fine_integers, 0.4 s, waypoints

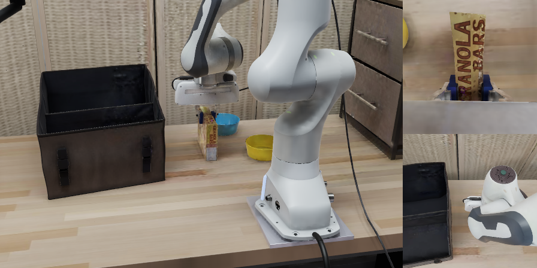R 386 145 108, -1 0 -100, 2 100 0, 27. Camera -942 389 639, 91 -15 -40, -17 -99 0
38588,14461,10803,-378,-31349,61,2691

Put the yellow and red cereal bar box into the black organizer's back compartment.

38618,14476,11623,-251,-31374,91,2480
